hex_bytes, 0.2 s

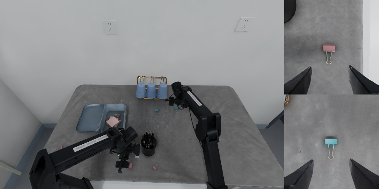R 235 770 654, 10 92 38, 97 -2 -23, 49. L -94 760 280, 13 99 -3, -12 -1 -99, 50. Camera 854, -1 71 71, 100 2 0

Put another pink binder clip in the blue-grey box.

8008008008008008007FE80B7ED8CA7FF80782C7DD
